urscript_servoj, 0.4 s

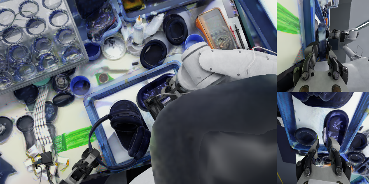R joints -26 -48 10 -111 -31 -38 73, 305 -77 87, -7 25 -96, 96 29 1, 26. L joints 67 -17 6 -104 -15 -50 27, 205 191 84, 63 -76 -16, 5 -17 98, 23. Camera 146 72 1029, 21 -6 -98, -26 -97 0
servoj([-0.4470, -0.8328, 0.1720, -1.9365, -0.5376, -0.6666, 1.2787]) # right
rq_move(199) # right
servoj([1.1722, -0.2981, 0.1133, -1.8169, -0.2697, -0.8769, 0.4745]) # left
rq_move(206) # left

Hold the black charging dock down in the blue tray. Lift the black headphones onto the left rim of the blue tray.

servoj([-0.4820, -0.8601, 0.1563, -1.8990, -0.6045, -0.6658, 1.2401]) # right
rq_move(198) # right
servoj([1.1721, -0.2995, 0.1142, -1.8137, -0.2727, -0.8823, 0.4740]) # left
rq_move(109) # left
